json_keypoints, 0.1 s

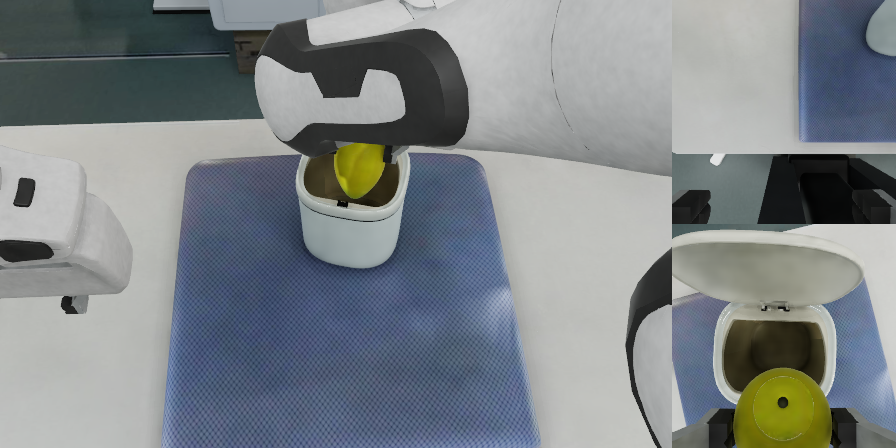R 567 -25 272, 1 3 -100, -19 -98 -3, 50. L 332 254 372, 2 0 -100, 3 -100 0, 78. Camera 59 10 874, 56 -1 -83, -2 -100 0
{"right": {"points": [565.0, -28.3, 391.7, 573.4, 9.3, 272.8, 559.8, -59.5, 270.8]}, "left": {"points": [329.9, 254.1, 491.9, 333.3, 204.8, 372.1, 330.8, 302.8, 371.8]}}

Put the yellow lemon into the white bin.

{"right": {"points": [591.8, -14.7, 385.1, 598.7, 17.4, 265.0, 584.1, -47.0, 265.1]}}
